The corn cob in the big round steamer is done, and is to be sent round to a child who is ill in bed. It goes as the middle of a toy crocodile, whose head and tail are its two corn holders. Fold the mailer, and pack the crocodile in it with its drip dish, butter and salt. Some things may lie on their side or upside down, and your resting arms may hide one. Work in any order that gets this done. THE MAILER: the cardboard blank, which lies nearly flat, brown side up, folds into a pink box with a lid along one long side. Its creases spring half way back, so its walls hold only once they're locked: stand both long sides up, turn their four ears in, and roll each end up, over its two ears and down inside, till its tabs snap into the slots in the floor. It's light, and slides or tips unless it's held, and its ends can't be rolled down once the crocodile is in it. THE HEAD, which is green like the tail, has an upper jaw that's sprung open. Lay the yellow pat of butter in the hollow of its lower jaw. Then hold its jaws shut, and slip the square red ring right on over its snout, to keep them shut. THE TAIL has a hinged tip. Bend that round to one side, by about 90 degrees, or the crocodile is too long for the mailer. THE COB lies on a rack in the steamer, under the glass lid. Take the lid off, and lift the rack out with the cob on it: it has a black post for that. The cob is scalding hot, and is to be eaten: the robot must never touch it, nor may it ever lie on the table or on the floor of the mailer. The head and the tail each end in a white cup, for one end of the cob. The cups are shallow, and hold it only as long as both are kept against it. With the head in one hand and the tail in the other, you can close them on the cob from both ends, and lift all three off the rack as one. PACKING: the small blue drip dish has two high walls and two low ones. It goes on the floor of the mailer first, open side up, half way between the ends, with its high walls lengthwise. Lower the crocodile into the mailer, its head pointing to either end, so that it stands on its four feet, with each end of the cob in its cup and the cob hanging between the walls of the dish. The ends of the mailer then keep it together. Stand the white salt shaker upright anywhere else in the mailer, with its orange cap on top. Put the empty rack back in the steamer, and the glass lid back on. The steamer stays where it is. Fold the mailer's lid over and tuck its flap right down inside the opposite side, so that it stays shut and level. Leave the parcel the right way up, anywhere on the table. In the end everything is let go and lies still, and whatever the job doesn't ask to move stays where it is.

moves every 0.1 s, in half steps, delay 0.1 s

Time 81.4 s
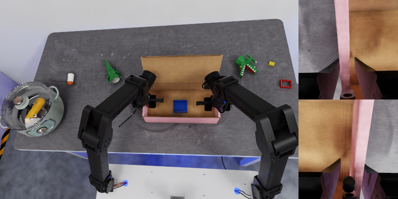C566 R546736337495600502600505495030 L470736343497600505600503491029

R513404513506504494500 L500408498
R515374513508504494500 L500378498
R516372509506504494500 L498380496
R518422503504504492500 L493432490
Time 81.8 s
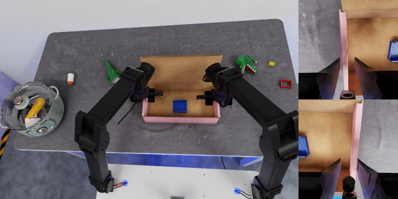C566 R545717338495600503600506495030 L470716345498600507600502491029

R518466501504502492500 L493476490
R518490505504504494500 L496498494
R517492511508504494500
R517490511508504494500
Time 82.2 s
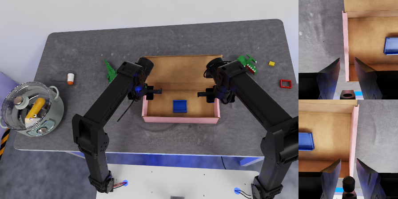C566 R545714337495600502600505495030 L470713343497600505600503491029

R515490513508504494500
R515488515508504494500
R515488515508504494500
R515490513508504494500
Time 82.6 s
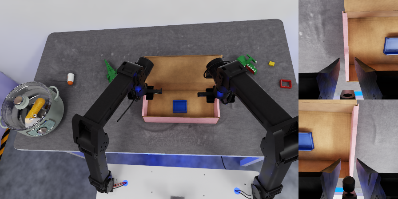C566 R545714337495600502600505495030 L470713344497600505600503491029

R517492511508504494500
R517492513508504494500
R515490513508504494500
R515488515510504495500
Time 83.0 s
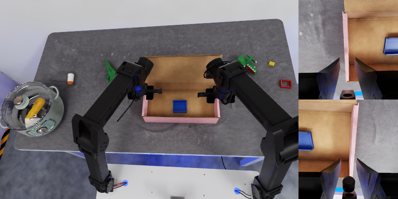C566 R546714336495600501600505495030 L470713344498600505600503491029

R515488515510504495500
R515488515508504494500 L471484514502496498526
R515488515508504494500 L439470525504492496526
R515488513508504494500 L404454541506488496514
R517490513508504494500 L390446546508490496500
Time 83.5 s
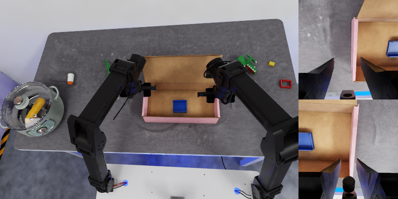C566 R545714337495600502600505495030 L459708348499600506600501496054

R517492513508504494500 L380452548508490496500
R517492513508504494500 L376460548510490495500
R515490513508504494500 L374472551510492495500
R515490513508504494500 L374480551510494497500
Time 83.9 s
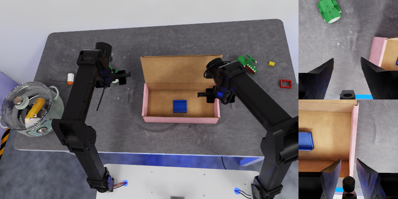C566 R545714336495600501600505495030 L437700358501599513600498505054

R515490513508504494500 L375490553510496497500
R515490513508504494500 L377498552510496499500
R515490513508504494500 L377514552510498499500
R515490513508504494500 L377526552512500501500
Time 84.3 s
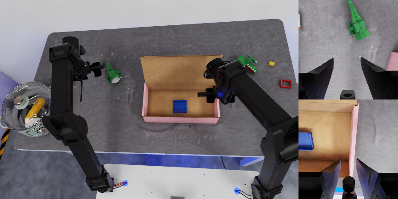C566 R546714337496600502600504495030 L408699370501598521599497511054

R513492511508502496500 L381542554512504503500
R511492509506502498500 L383550558514506505500
R506494506 L393564554514510505500
R504496504 L399570551514510505500
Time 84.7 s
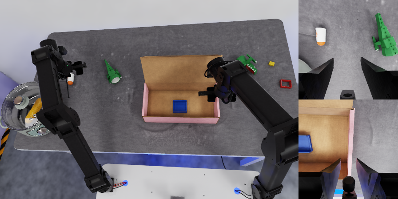C566 R547713338497600504600503494030 L387707378499596526599498510054

R504496504 L412568547514510505500
R504496504 L424562542512510505500
R504496504 L446554539510510505500
R502498504 L464550534508508504500
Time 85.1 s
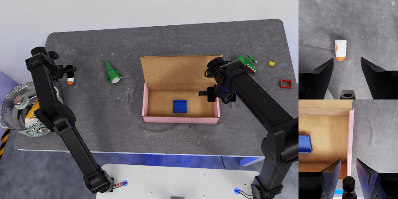C566 R547713338498600504600502494030 L368722386497594533600502505054

L485530523506506502500
L497510512
L500498508
L502500506
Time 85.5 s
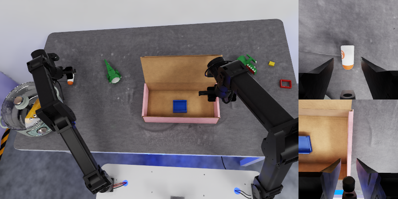C566 R547713338498600505600502494030 L366726388496594535600503503054

L502500504
L502500504
L502500504
L502498504
L502498504
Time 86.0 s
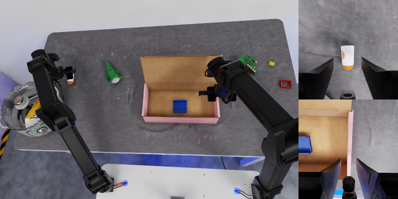C566 R547713338498600505600502494030 L366726388496594535600503503054

L502498504
L502498504
L502498504
L502498504
L502498504
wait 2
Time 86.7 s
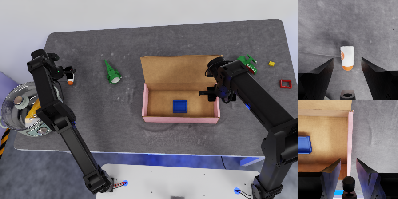C566 R547713338498600505600502494030 L367726389497593536600502503054

L502506506
L503512510
L503526516500498500500
L505536516
L505530514
L501524512
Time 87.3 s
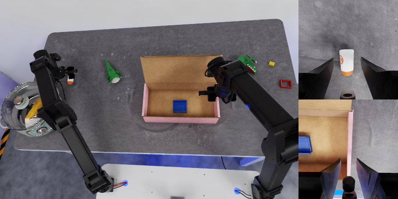C566 R547713338498600505600502494030 L367730391497593536600502503054

L499522510
L498522508
L500522506
L500520508
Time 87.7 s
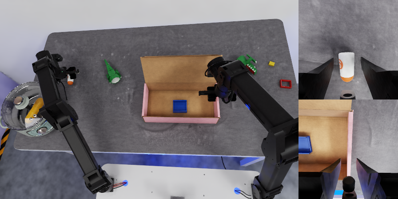C566 R547713338498600505600502494030 L367733393497593536600502503054

L500522508
L500520504
L500514502
L500506502
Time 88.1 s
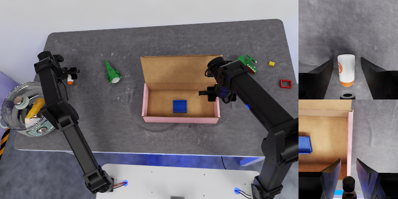C566 R547713338498600505600502494030 L367735394497593536600502503054

L500508500
L500508500
L500508500
L502508500
L502508498
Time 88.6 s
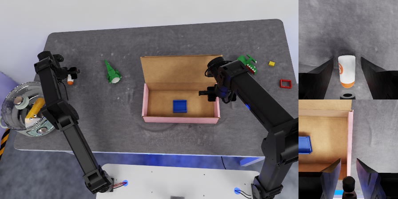C566 R547713338498600505600502494030 L367735394497593537600502503054

L502508498
L500508500
L500504500
L500506498
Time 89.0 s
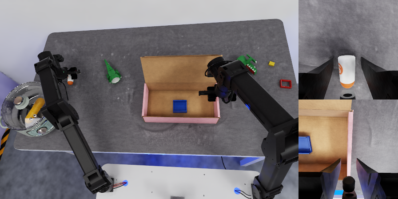C566 R547713338498600505600502494030 L367735394497593537600502503054

L502508498
L500506498
L500504500
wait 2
L500504500
hold
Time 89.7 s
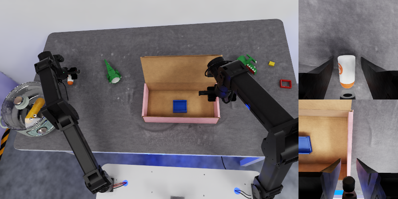C566 R547713338498600505600502494030 L367736394497593536600502503054

L502506500
L502508498
L502506498498498500460
L502506498498498500460
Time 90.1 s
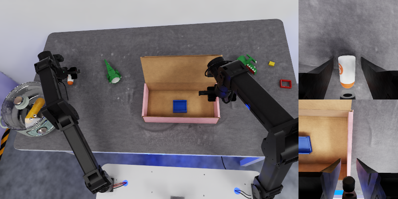C566 R547713338498600505600502494030 L367736394497593536600502503040

L500504500498500500460
L502502500498500500468
L502504498498500500468
L502506498498500500468
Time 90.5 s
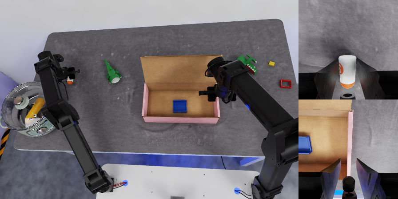C566 R547713338498600505600502494030 L367735394497593536600502503032

L502506500
L502504500
L502504500
L500504500
L500504500
L500506500
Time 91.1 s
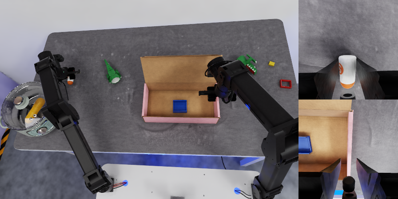C566 R547713338498600505600502494030 L367735394497593536600502503032

L502506498
L502506498
hold
hold
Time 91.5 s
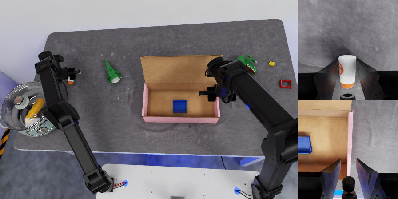C566 R547713338498600505600502494030 L367736394497593536600502503032

hold
L509476488500498500490
L519448473500494500490
L559454475500484500490
L591474481502476502490
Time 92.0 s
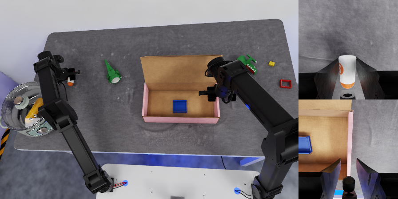C566 R547713338498600505600502494030 L371730388495594534600502508032

L608500488502476500490
L598506491504476500490
L560514495506478502490
L532526498506480504490
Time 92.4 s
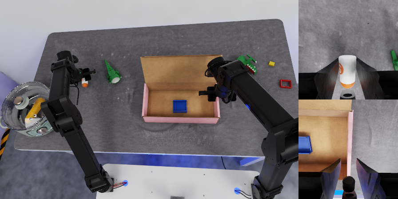C566 R547713338498600505600502494030 L392732386492594533598502519032

L508534502504486502490
L498532502502492502490
L494516506
L496510500
